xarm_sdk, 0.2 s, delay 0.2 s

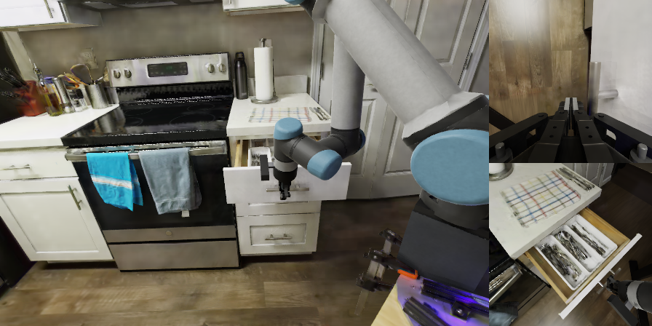R 438 55 -144, 20 -20 -96, 70 -66 28, 1. Camera -9 607 355, 67 -58 -46, -67 -74 -6
arm.set_servo_cartesian([438.0, 54.9, -144.5, 163.5, 0.4, 46.8])
arm.set_gripper_position(10)

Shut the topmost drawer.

arm.set_servo_cartesian([459.0, 34.5, -146.4, 161.9, 0.2, 46.8])
arm.set_gripper_position(1)
